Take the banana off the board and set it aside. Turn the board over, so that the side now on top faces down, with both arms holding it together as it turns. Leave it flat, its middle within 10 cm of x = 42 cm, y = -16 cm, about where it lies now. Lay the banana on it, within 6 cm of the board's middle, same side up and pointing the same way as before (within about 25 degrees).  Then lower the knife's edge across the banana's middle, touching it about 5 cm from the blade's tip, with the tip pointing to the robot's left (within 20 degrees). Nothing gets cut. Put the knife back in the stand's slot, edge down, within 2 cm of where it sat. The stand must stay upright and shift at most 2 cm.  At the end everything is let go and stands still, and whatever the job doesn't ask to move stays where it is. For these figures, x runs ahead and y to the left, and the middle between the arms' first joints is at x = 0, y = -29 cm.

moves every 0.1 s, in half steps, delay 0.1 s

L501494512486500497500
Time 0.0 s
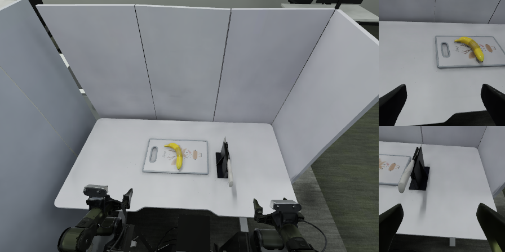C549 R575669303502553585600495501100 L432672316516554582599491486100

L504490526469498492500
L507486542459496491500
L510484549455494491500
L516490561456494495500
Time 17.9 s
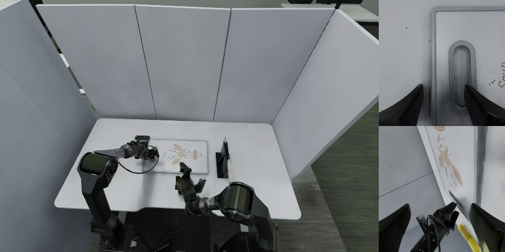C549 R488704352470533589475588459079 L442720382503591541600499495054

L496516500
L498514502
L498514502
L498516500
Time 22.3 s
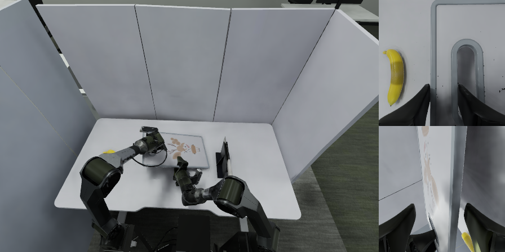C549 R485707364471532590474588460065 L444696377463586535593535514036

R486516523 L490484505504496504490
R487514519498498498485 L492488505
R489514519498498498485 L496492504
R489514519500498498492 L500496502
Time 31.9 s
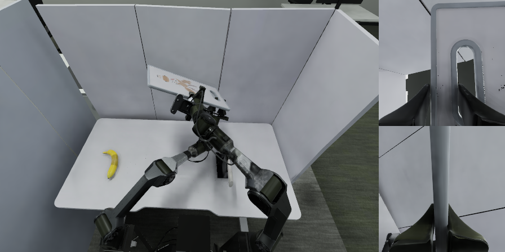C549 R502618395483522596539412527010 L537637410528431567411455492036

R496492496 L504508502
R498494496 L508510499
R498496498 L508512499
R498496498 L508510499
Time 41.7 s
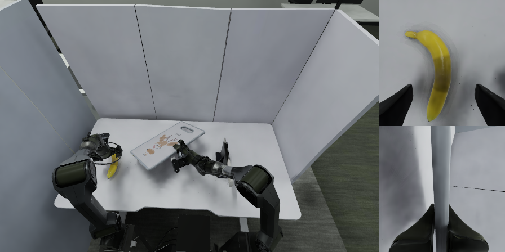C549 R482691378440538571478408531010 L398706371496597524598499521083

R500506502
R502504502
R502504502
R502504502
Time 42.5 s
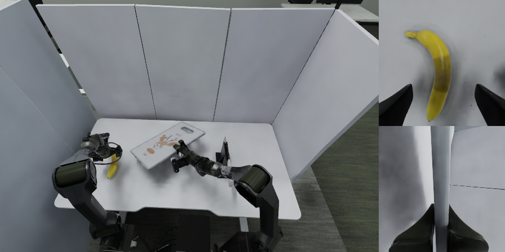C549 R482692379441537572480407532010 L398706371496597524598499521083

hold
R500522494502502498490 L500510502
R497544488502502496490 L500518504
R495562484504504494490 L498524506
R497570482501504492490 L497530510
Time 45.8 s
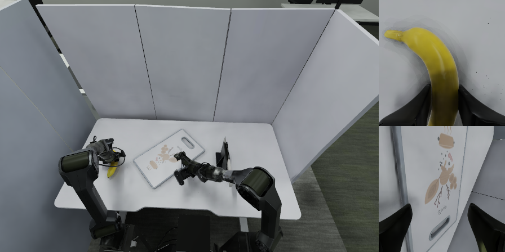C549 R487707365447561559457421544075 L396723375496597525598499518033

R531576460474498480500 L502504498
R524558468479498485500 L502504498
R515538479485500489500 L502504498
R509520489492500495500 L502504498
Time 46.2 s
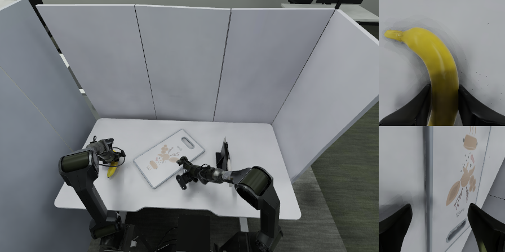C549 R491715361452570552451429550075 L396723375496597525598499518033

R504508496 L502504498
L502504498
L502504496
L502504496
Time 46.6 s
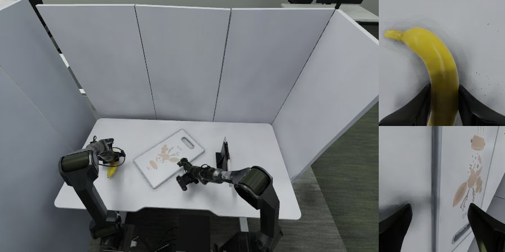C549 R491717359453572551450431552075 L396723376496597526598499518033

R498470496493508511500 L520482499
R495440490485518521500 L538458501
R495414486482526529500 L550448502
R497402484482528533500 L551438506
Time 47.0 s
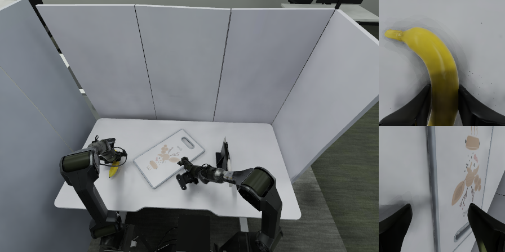C549 R492713358452572549457431559075 L400722375497597524598498519033

R495430488488518523500 L529448510
R499434484486520523500 L531448514506500504490
R503428480482524525500 L541448513504500504490
R508416477480530530495 L555448516
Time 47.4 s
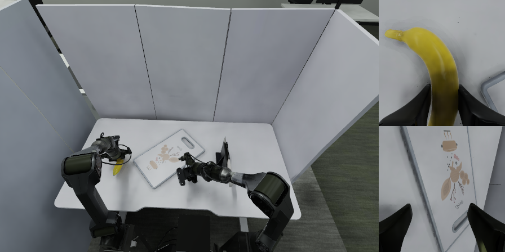C549 R492701357449570550474432569075 L407717376498598522598498518033

R514416477478534530495 L559450516
R520424476480534528500 L563458515506500502490
R524430476480534526500 L567462515506500502490
R530438476480534524500 L569468517506500502490
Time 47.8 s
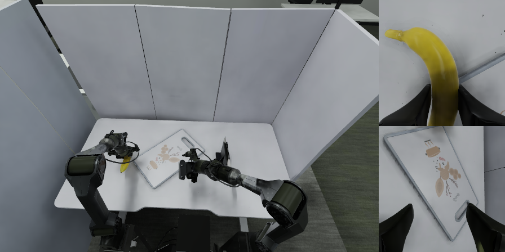C549 R495689354449569552499439580071 L418714377497598522598499518033

R534444473480536524500 L571470517506498502490
R538452475479536522500 L571474517506498502490
R540458477481538521500 L571478517
R543464479481538519500 L571482515
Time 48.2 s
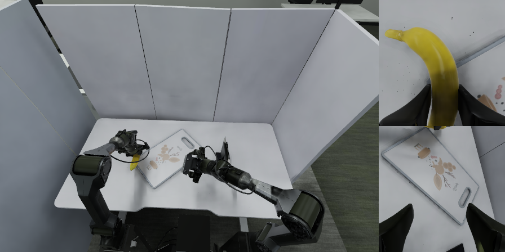C549 R501681350452569554524451584071 L430712380497597523598499518033

R545470479481540519500 L571484515
R547476481483540517495 L571482515
R549480480483540517495 L571482515
R551484482485540517500 L571482515
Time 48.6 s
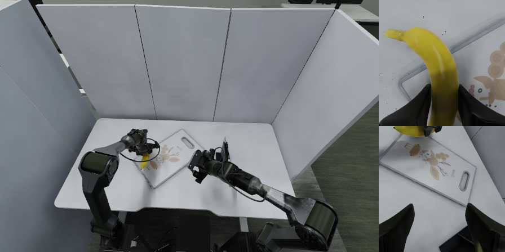C549 R509677347459571557548463580068 L443712382497597523598499518033

R551486482487540517500 L571482515
R553490484489542515500 L569486513
R553492486489542515500 L567488513
R555496486491542515500 L565496513
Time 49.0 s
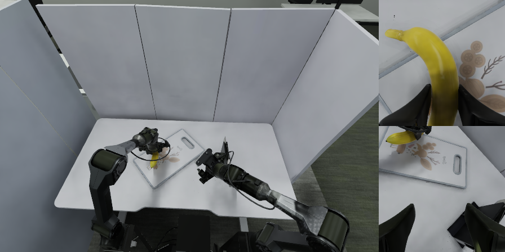C549 R519676345468573561569474568066 L456713383496597523598500518033

R555498486491542515500 L563500513
R557500488493544515500 L559506514
R557498490495544512500 L555508512
R557500490497544512495 L545508513
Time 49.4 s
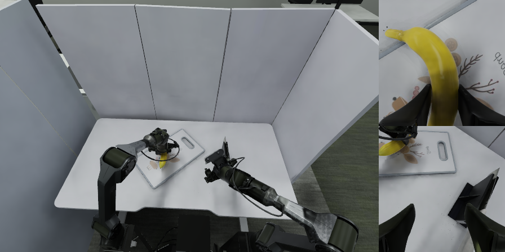C549 R528677343478574563586483549066 L467717385496597523598500518033

R557500490499544512495 L539508511
R557500490501544514500 L531506512
R556498492501540512500 L525504510
R540496495503530510500 L516504505
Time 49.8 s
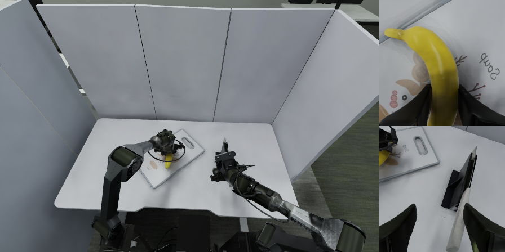C549 R538678341491574566596490525062 L473720386496597524598500518033

R532496496503524508500 L512504501
R530496496504522506500 L510506499
R528496496504520506500 L508508497
R524496496504516506500 L508508497
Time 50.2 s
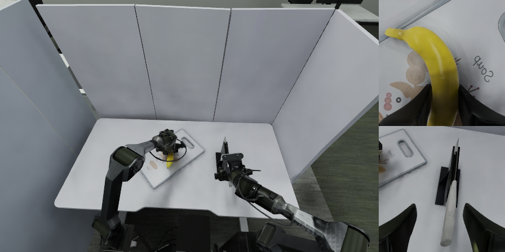C549 R544678340498574568599494509062 L474720387496597525598500518033

R520496497504512504500 L506508496
R518496497504512504500 L506508496
R520496499504512502500 L504508496
R520494499504512502500 L506508496
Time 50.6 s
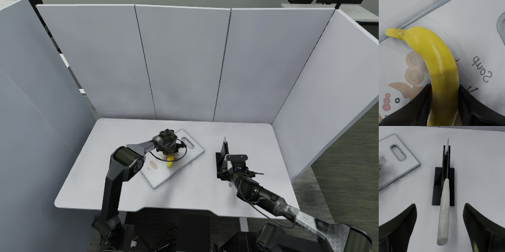C549 R547678340501573569600497501062 L475720387496597525598500518033

R514494499502508502500 L504508496
R508494499 L504508496498502502534
R504494500 L504508494498502502534
R502494500 L502502496500502500522
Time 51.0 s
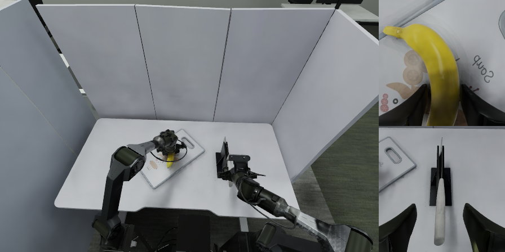C549 R549678340504572569600498497062 L475721387495597524598501518052

R500500500 L500500500500500500500
L500500500
hold
hold
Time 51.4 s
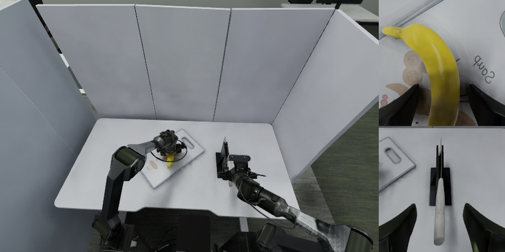C549 R549678340504572569600499496062 L475722387495597525598501518064

hold
hold
R498514504498498500492 L490470495502502500500
R499528510494500500492 L481442491504502500500
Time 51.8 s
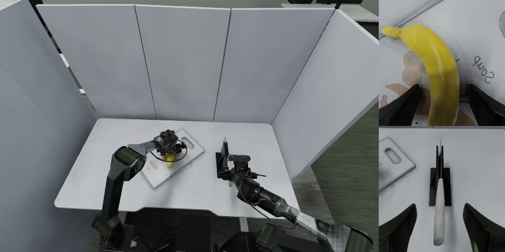C549 R549678340504572569600498496060 L475722387495597525598501518065

R499538514492500501500 L475420488506502502500
R495542516492498501493 L461406485512504501500
R495546516492498501493 L447408482516506501500
R495546516492498501500 L436414479518506501500
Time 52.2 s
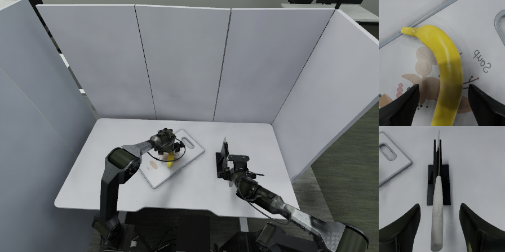C549 R550684342505575567600498495050 L472713384495596526599501516065

R495532512 L451436491516506499500
R495526510 L449440492518506499500
R495524510496498500500 L439442486520508501500
R495528512 L428438479520508501500
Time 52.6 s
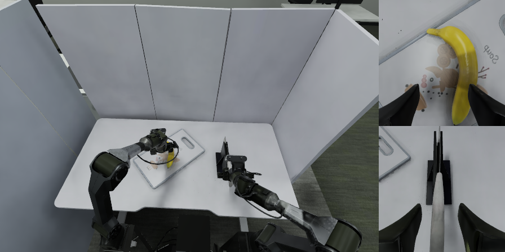C549 R550689343505576564600497496048 L464706380495595531599501513065

R497522510 L445446488518506501500
R496514506498500502494 L445446486518506499500
R496508504498500502494 L437446483520508501500
R496506502 L428442475522510500500
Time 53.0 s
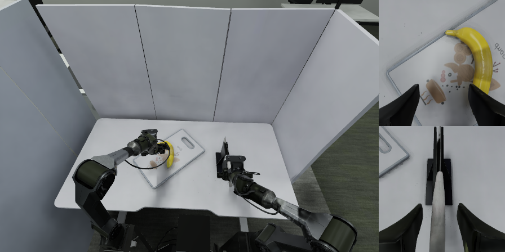C549 R550691344505577564600497496044 L454700376496593537599500510065

R498504502 L445450484518506501500
R498504502498500502495 L447452486518506501500
R496504502498500502495 L449454486518506501500
R496502500 L449454484518508501500
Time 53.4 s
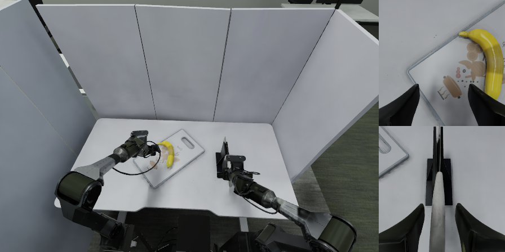C549 R550692345505577563600497496039 L445695372497590543600500507065

L455458487516506499500
L465462488514504499500
L475468494512502499500
R500498502500500500461 L480470495512502499500
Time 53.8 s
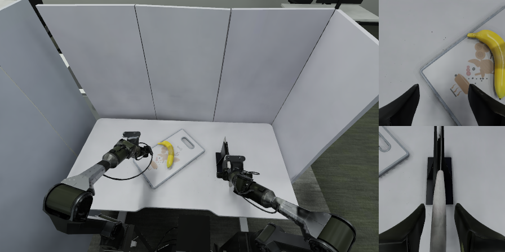C549 R549692344504578563600497496038 L438691369497588548600501504065

R500498502500500500461 L482472495512502497500
R498498502500500500477 L482472495512502497500
R500498500502500500482 L482472495510502499500
R500498500502500500482 L482472497510502499500
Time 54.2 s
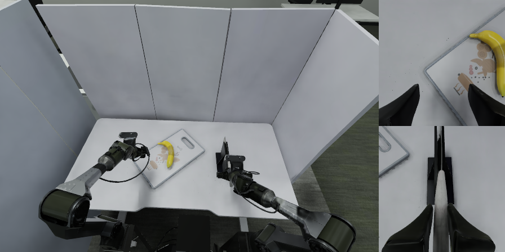C549 R549692344504578563600498496019 L435689368498587550600500503065

R500500500500500500482 L482472495510502499500
L486476497510500499500
L490478499510500499500
L494480502508500499500
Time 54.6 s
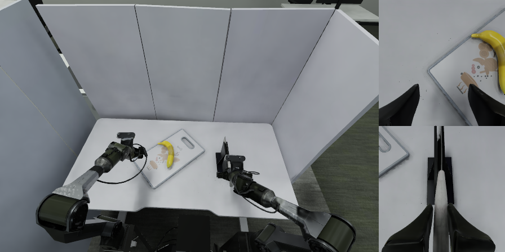C549 R549692344504578563600498496019 L433688367498586550600501502065

L494478502508500499500
L494478502508500497500
L494480502508500497500
L498484502508500499500
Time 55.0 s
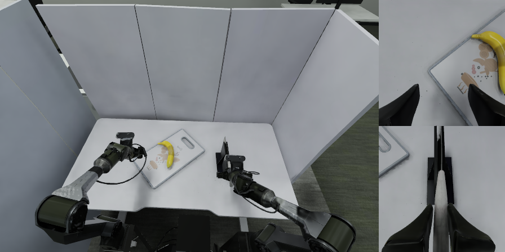C549 R549692344504578563600498496019 L433687367499586552600500502065

L500490502
L498496500
hold
hold
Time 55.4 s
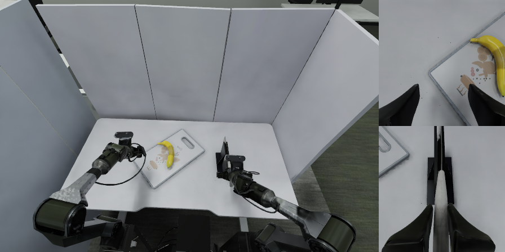C549 R549692344504578563600498496019 L433686367499584554600499502065

hold
hold
R500468500
R500436500
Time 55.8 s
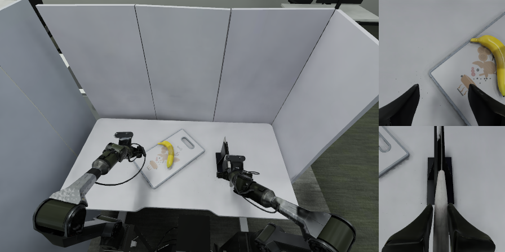C549 R549692344504578562600498496019 L433686367499584554600500502065

R498408500
R500398498
R500408496
R500420496
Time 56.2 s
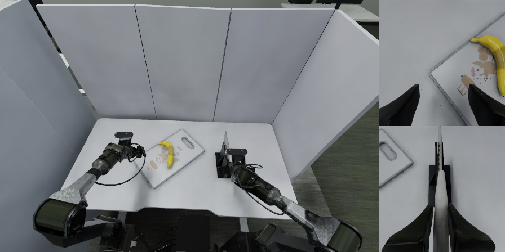C549 R549679345505578562600497496019 L433686367499584554600500502065

R502436496
R502448496
R500456498
R496460500502496502490
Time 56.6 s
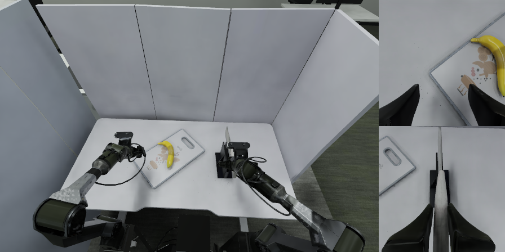C549 R549670345505578562600496496019 L433686367499584554600500502065

R485468511502482502490
R473476520502470502490
R462484531502460504490
R453488540502452506490
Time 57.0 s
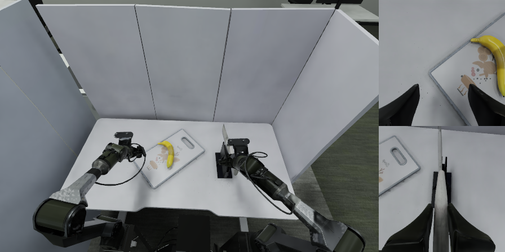C549 R547666347500579561600496506019 L433686367499584554600500502065

R449490544502450506490
R447488546504448506490
R447490546504448506490
R447492548506448506490
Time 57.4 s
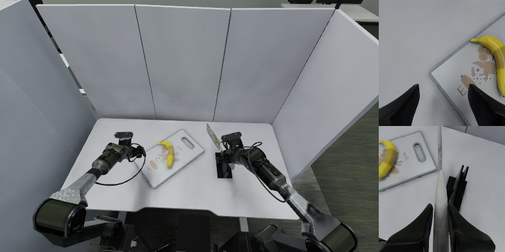C549 R540667353482581556594497534019 L433686367499584554600500502065

R447500548506450506490
R448506552507450508490
R450510552507452508490
R452512554507452508490
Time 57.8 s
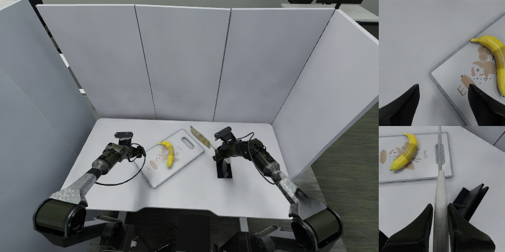C549 R533671359466581547580499560019 L433686367499584554600500502065

R452512554507452508490
R454514551505452508490
R457524547504452506490
R461532547502452506490
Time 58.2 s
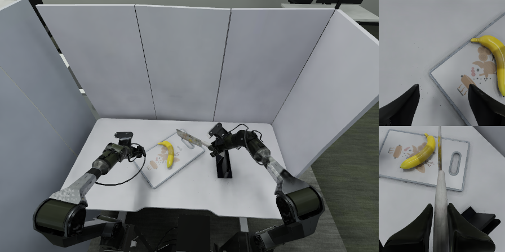C549 R525676368453580536560500580019 L433686367499584554600500502065

R465542549502452506490
R471542546501456508490
R480526532501468508490
R482520525501474508490
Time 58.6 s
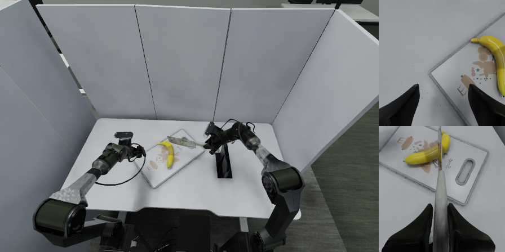C549 R521686375444580521537501593019 L433686367499584554600500502065

R484514523503476508490
R484512523502478506490
R485510519500480506490
R487504515498484506490
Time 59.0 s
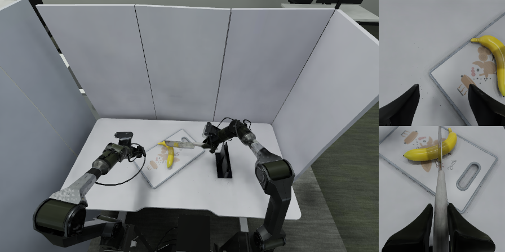C549 R519691379442580514523500597019 L433686367499584554600500502065

R489500511499488508490
R491498509499490508490
R491496509501492508490
R489496509500492506490
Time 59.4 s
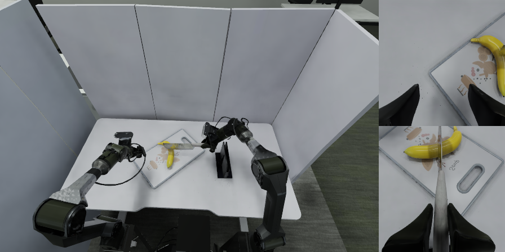C549 R518695381441580509516501599019 L433686367499584554600500502065

R489496511500492506490
R490492507498494506490
R492488501498496506490
R494486498498498506490
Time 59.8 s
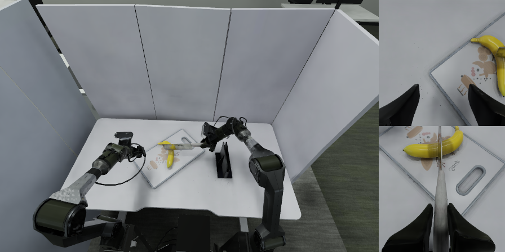C549 R517696383440580506512501599019 L433686367499584554600500502065

R496484498500500506490
R496484500500500506490
R496484500500500506490
R496486500
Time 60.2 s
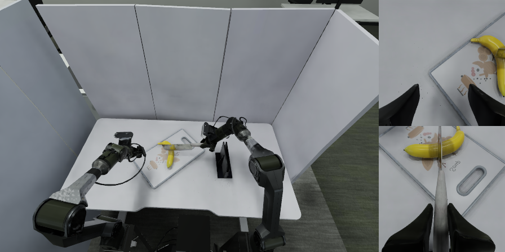C549 R517696383440579506511501599019 L433686367499584554600500502065

R496488500
R498490500
R500492500
R500494500
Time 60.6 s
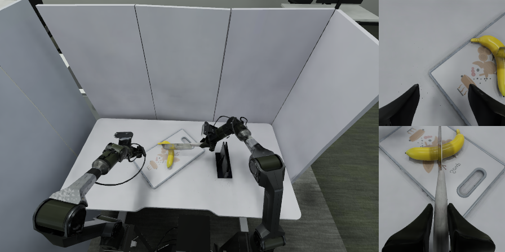C549 R517695383438578505511502599019 L433686367499584554600500502065

R500496500
hold
hold
hold
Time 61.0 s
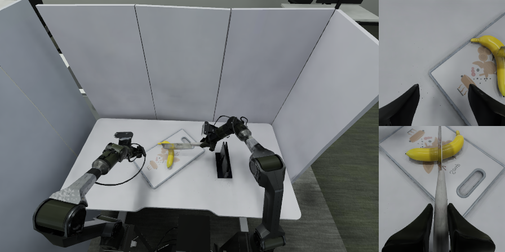C549 R517695383438578506511501599019 L433686367499584554600500502065

hold
R500510500
R498518500
R500518500
R500522500
R500526502
R498528502
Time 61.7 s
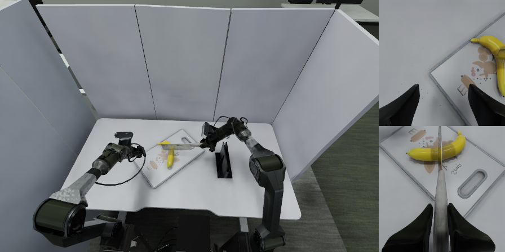C549 R516695382437578505510501600019 L433686367499584554600500502065

R498532502
R498536500
R498534500
R500528500
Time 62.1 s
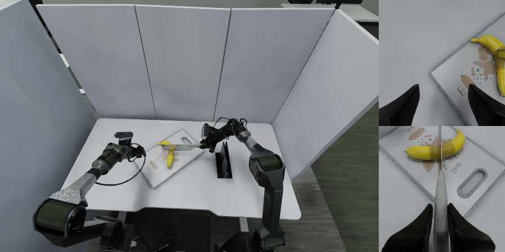C549 R516698383437578506510501599019 L433686367499584554600500502065

R500522500
R500518500
R500518500
R500518500
